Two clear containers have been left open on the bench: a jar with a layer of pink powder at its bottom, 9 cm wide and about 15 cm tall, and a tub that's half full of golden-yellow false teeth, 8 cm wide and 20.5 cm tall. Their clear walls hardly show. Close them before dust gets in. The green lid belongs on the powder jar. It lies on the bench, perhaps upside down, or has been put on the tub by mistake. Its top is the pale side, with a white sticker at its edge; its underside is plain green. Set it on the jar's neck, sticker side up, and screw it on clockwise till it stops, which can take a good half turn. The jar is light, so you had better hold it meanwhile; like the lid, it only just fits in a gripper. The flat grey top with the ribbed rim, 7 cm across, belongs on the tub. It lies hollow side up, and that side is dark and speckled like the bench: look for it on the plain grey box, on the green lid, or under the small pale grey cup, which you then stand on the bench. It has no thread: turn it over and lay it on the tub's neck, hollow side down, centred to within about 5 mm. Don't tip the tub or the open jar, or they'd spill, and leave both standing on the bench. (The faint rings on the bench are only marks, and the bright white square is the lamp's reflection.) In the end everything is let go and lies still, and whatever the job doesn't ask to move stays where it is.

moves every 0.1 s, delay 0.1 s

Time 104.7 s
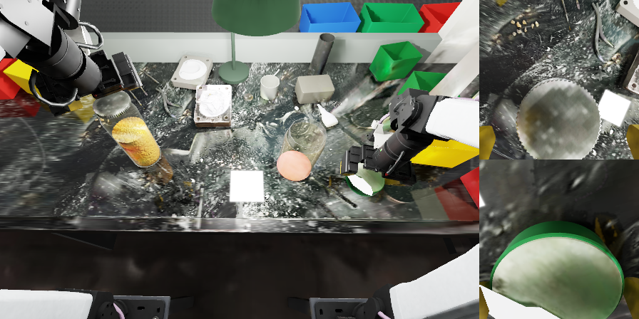C560 R586639313503600502597497476094 L437583332483587546589494545093

R500508500 L499484500505500500500
R499505499 L499484500505500500500
L500486500505500500500
L500490500503500500500
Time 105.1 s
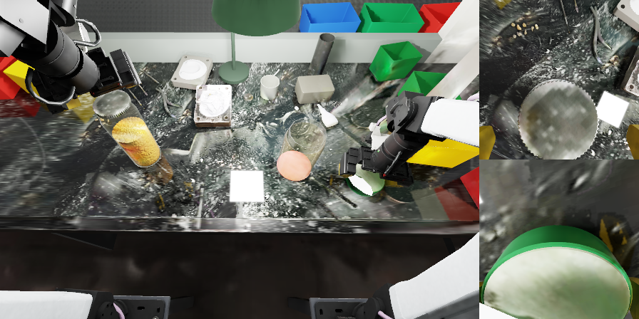C560 R586641313503600499597497476094 L437581332483586548589493545093

L500496501
hold
L499503501
L499503501
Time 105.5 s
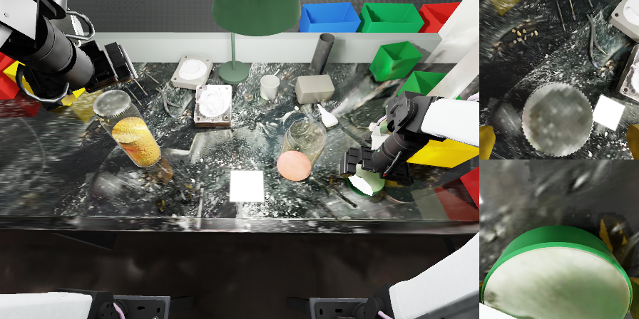C560 R586641313503600499597497476094 L437578332483585550589492544093

L500503500
L500503501
L500503501
L499503501
L500503501
L500503501
L500502501
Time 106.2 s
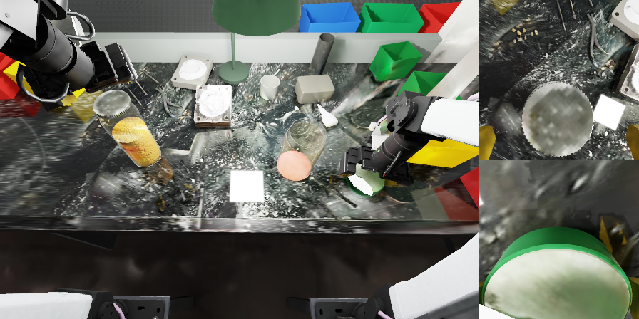C560 R586641313503600499597497475094 L437579332483585550589492544093

hold
hold
hold
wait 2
R500499500500500500460
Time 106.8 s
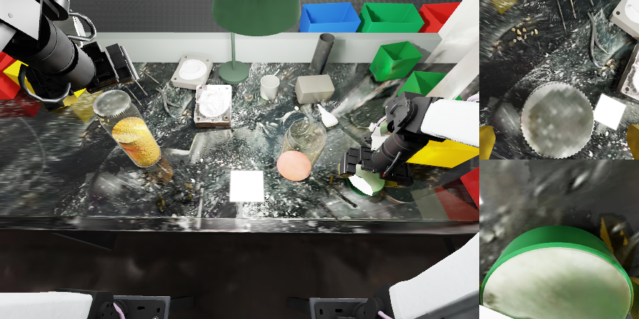C560 R586641313503600499597497475094 L437579333483585549589492544093

R500499500500500500460
R500499500500500500460
R500499500500499500460
R500499500500500500460
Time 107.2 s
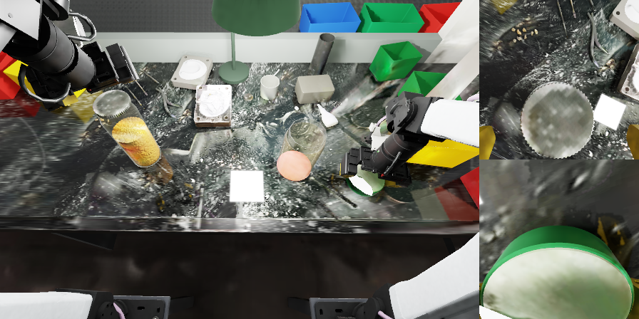C560 R586641313503600499597497475087 L437579333483585549589492544093

R500484500505499499490 L509498495503501501500
R500469501510498497490 L518496490505503501500
R500468501510498497490 L516496490505502501500
R497465504510492497490 L523494485508503501500
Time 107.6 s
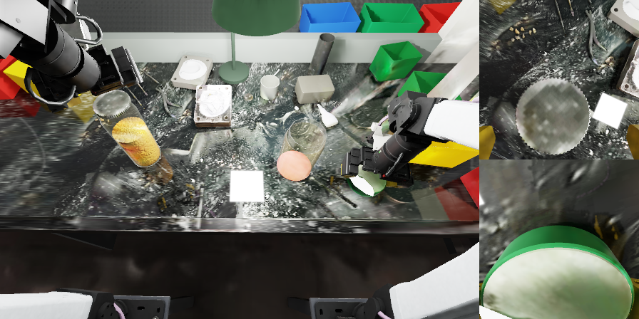C560 R586637313504600503597497475087 L440580331483585550591494542093

R494471502506485498490 L527494484512503501500
R493478500503485498490 L524496484511503501500
R491477501502481498490 L529498486513504500500
R491475504503479498490 L529501489515503500500
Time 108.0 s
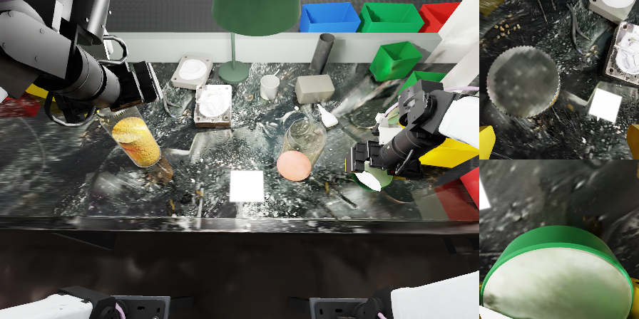C560 R585630313505599509599497484087 L450580325486581556594493534094

R493476505503480498490 L524504491513502499500
R493473506503479498490 L527507492514503499500
R492472506503477498490 L528507496517503498500
R492474506503480499490 L523508496515502498500
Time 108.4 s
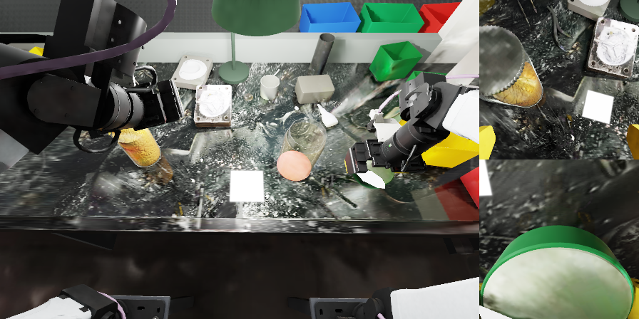C560 R583626313505599510600495501087 L459584321489576564596492526094

R491473505503479499490 L527509498516503497500
R491471504503477499490 L528508501517503497500
R491474504503479499490 L524508501515502497500
R491472503503478499490 L528509501515503497500
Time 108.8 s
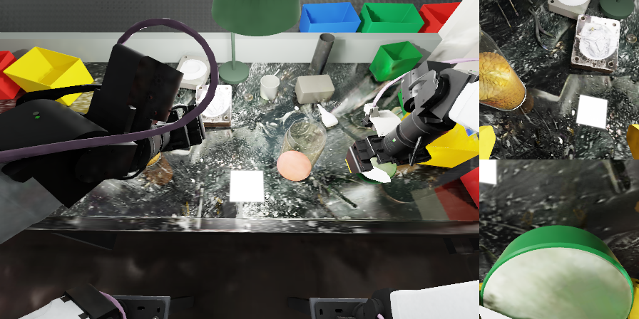C560 R581621314504599511598494519087 L469590318493569572598492518094

R490471502502477499490 L529509502517503496500
R491474503502480499490 L524509501515502496500
R490473503503479499490 L527511500515503496500
R489472501502477499490 L529510501516503495500
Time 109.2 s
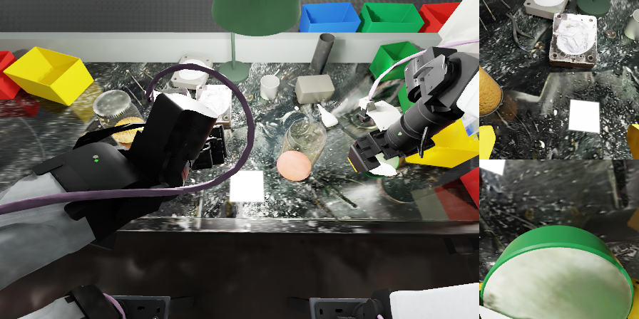C560 R580615315503599512593492537087 L478596316498562579599491509094

R490474501502479500490 L525511501514502496500
R489472502503478500490 L528515499513504496500
R488473501503477500490 L529514499514504496500
R488476500502480500490 L525511499513503496500
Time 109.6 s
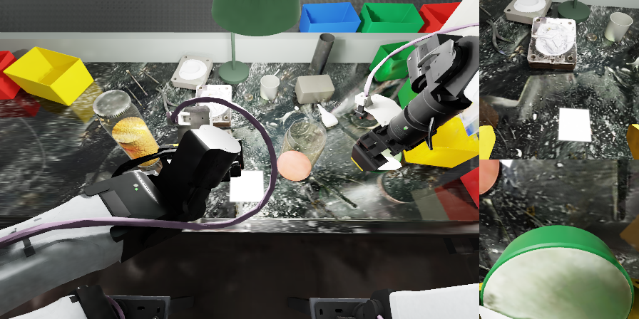C560 R578610316502599512584492553087 L487602315504553585599490502094

R487475501503478500490 L529512496513505497500
R487475500502477499490 L530511496515505496500
R488477500502480500490 L525510496513504497500
R486477501502479500490 L527511494513505497500
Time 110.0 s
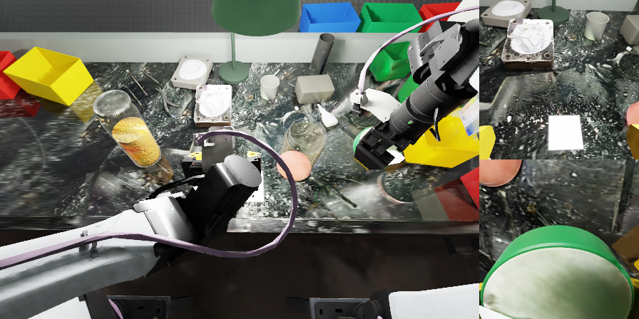C560 R575605316501599513573491568087 L496609312510545589599491494094

R486478500502477500490 L529508494515505496500
R486480500502480500490 L525506494514504495500
R485482500501479500490 L528509492513505496500
R484483501501477499490 L529506493514505495500
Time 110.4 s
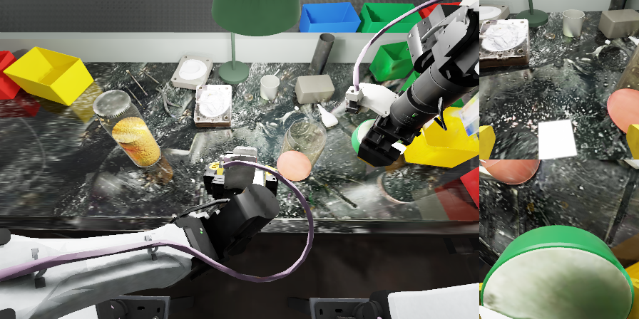C560 R572601317500599514559489580087 L506616310516537592599493485094

R486484501501480500490 L525504494513505495500
R484486502500479500490 L527506493513506495500
R484488502499478499490 L529505494514506495500
R485491502499480500490 L526504495512505495500
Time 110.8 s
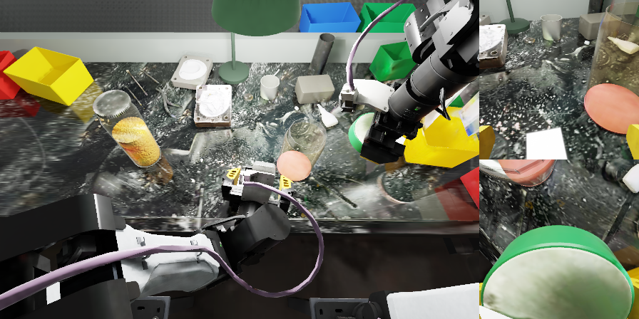C560 R568596317499599515543487589087 L515622307522528593597496478094

R483493502499479499490 L531504496513506495500
R483494502498478499490 L534500498514507493500
R484494503499480499490 L530499499513506493500
R482495504499478499490 L527502499512506494500
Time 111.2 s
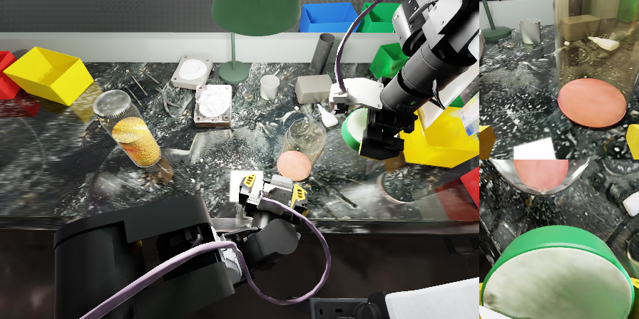C560 R564594318498599514526487596087 L525629306529519594596500471094

R481496503499476498490 L528500500513507494500
R477496505499473498490 L521496501510506494500
R475498506499471497490 L512494498507505495500
R475500506498471497490 L504489496504503495500
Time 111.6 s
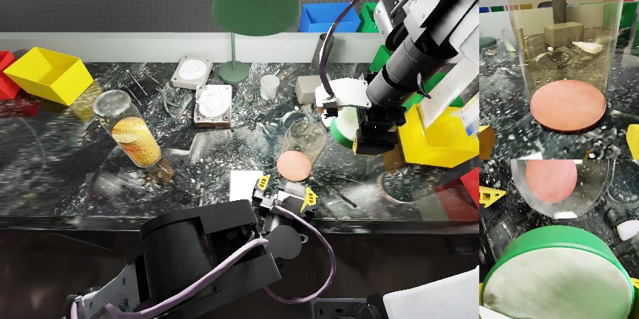C560 R558593320496599514504486599087 L532633307533510594594502467094

R475502506498471497490 L503490497503503495500
R476504506499471496490 L502494496501503497500
R476505505499472496490 L502496496501503498500
R484503504500479497490 L501497497
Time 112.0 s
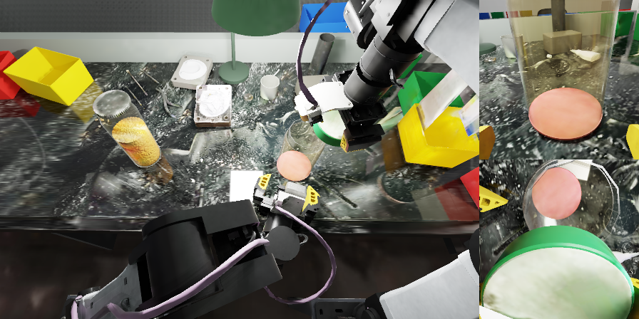C560 R549595322496599511476488596087 L533631307534506594594500466094

R486502505500481497490 L500499497
R488503506500483497490 L499500498
R486503506501483497490
R487504505500485498490
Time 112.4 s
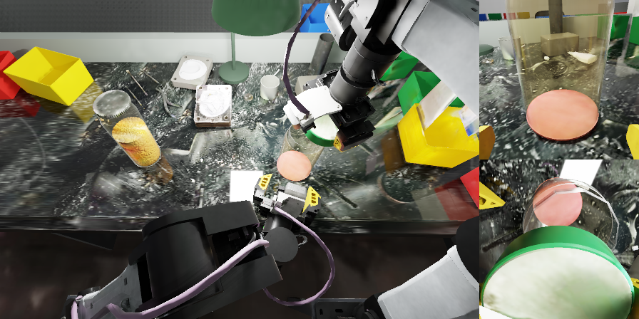C560 R545596322496599510460489591087 L533630306535506593594499465094

R489503505501487498490
R491503506501488498490
R490503506501488498490
R490503506501489498490
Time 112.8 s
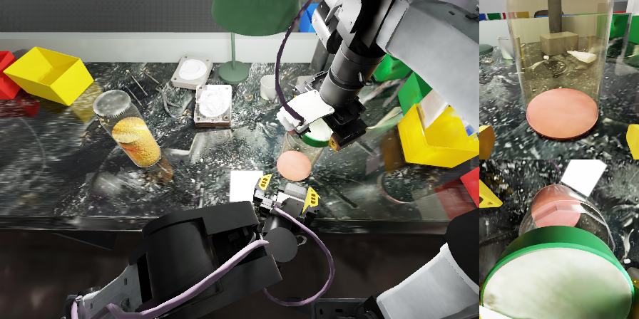C560 R542598323496600509450490586087 L533631306536506593593499464094

R490503506501490499490
R493501506501492499490
R495500505501494499490
R497499504501496499490
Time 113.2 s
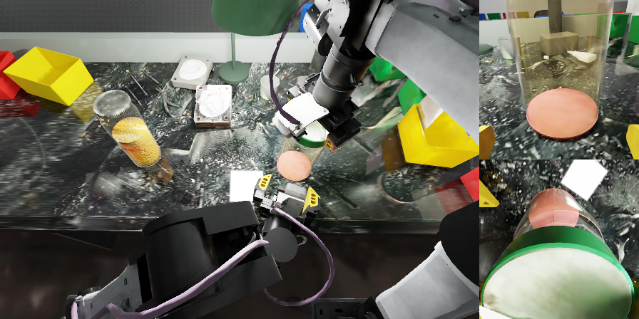C560 R540599323497600509443491582087 L533631306536506593593499464094

R497499503501497500490
R497499503501497500490
R497499503501497500490
R497499503
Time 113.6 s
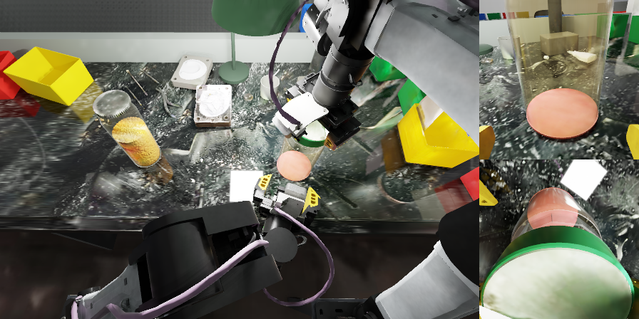C560 R540599323497600509442490581087 L533631306536506593593499464094

R498499502
hold
hold
hold
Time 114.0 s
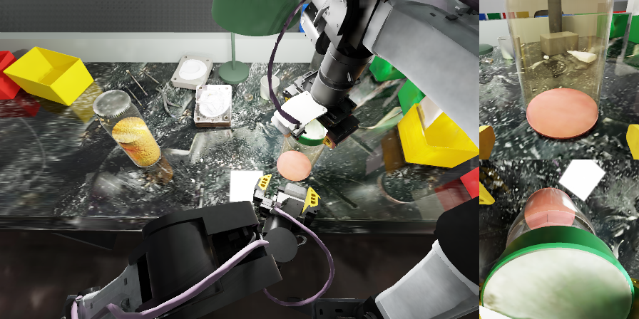C560 R539599324497599510441490580087 L533631306536506593593499464094

R500506499498500500490 L504500510
R500512498497500500490 L507501519
R500519498494500500490 L512501527500500498500
R500524497493500499490 L512503531
